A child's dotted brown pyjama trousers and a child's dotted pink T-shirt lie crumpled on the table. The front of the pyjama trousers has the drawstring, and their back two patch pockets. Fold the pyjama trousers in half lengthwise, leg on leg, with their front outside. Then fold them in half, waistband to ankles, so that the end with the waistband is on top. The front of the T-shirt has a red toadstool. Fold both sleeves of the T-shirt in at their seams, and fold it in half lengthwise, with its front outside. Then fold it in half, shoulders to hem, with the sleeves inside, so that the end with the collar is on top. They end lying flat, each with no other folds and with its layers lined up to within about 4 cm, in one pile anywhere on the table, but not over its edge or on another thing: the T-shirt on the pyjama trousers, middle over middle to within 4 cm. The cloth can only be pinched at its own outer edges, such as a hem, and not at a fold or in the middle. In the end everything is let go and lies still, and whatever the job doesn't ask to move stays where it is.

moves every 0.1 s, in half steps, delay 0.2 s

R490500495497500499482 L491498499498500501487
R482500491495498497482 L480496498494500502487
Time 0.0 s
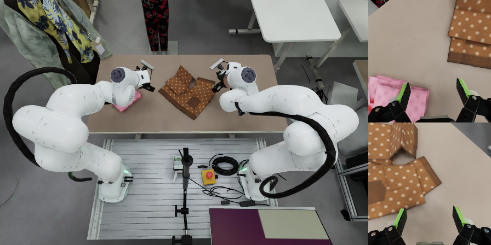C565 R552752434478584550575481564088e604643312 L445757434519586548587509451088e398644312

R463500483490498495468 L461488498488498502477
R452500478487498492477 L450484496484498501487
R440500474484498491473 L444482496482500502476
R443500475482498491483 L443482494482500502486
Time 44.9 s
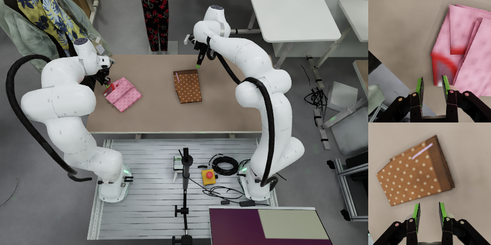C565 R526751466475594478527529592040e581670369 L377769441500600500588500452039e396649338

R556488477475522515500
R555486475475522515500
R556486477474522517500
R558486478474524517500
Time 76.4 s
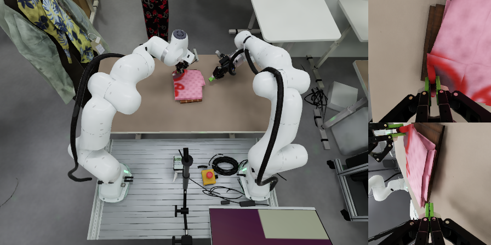C565 R540770450422547459542588522000e600675378 L492769469497598517536517408012e432671362

R481502494
R476504491
R475504496
R489500499
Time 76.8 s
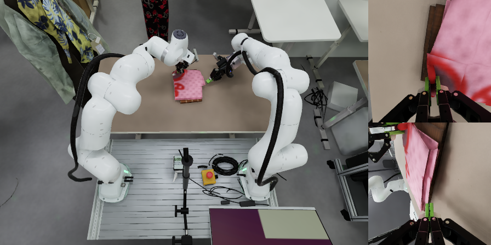C565 R536771448422547459542588522000e599674377 L492769469497598517536517408012e432671362

R490500501
R487500500
R487500500
R487500500
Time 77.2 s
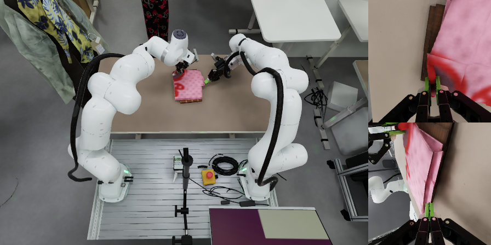C565 R534771448422547459542588522000e598673377 L492769469497598517536517408012e432671362

R487500500
R487502500
R490502501
R492500503
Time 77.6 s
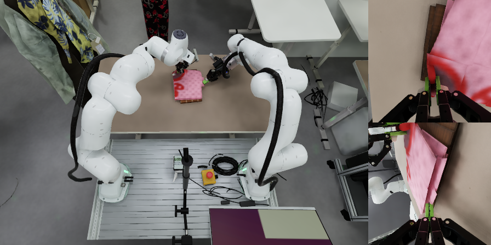C565 R531771447422547459542588522000e597673377 L492769469497598517536517408012e432671362

R494500502
R497500503
hold
hold
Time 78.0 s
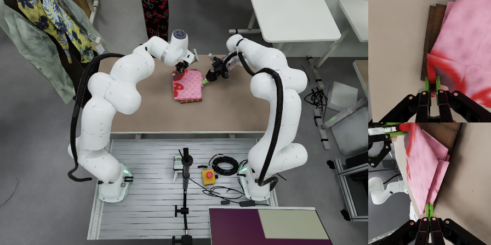C565 R531771447422547459542588522000e597673377 L492769469497598517536517408012e432671362

hold
hold
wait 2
R504500501 L500500500500500500514
R509500503
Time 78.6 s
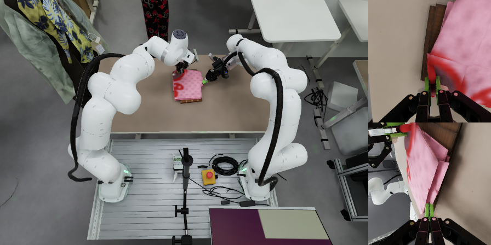C565 R531771448422547459542588522000e597673377 L492769469497598517536517408012e432671362

R521500506 L502498499500500500513
R530500507 L502496499500500500505
R537498509498498501514 L501484497500500500511
R537492509498498501511 L499474498500500500513
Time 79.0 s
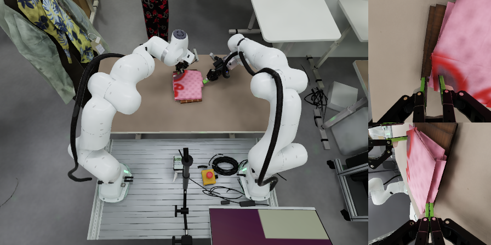C565 R535771449422547460542588522002e599674377 L492769469497598517536517408026e432670362

R544474513500498500527 L497446491498500501513
R551458514500498500518 L494428483
R556442517500498500527 L488416470
R554438518499498498517 L483420461
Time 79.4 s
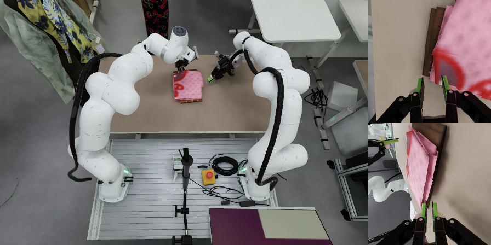C565 R544764452422547459541588522027e602674377 L491756467497598517536517408040e429666358

R535460509499500498508 L482442464
R518482502 L487460475
R506498498 L490476484
R507494502 L493480485
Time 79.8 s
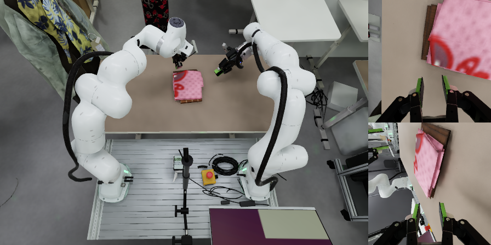C565 R551757454422547459542588522040e605672376 L488744461497598517536517408040e425660352

R509492501 L493480485
R508494499 L496486489
R506498498 L497492492
L497492492
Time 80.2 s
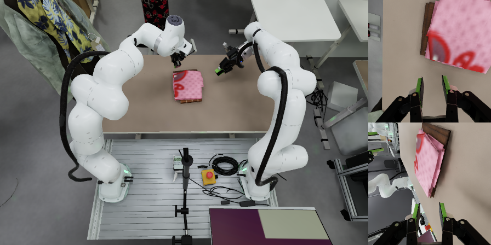C565 R551756455422547459542588522040e605672376 L487741459497599517536517408040e424658350

L497488491
L497486491
L497488492
L499494496
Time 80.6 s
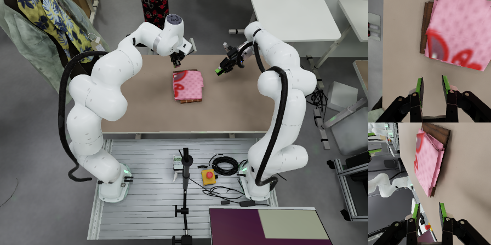C565 R552756455422547459542588522040e605672376 L486738458497599517536517408040e423657348

hold
hold
hold
hold
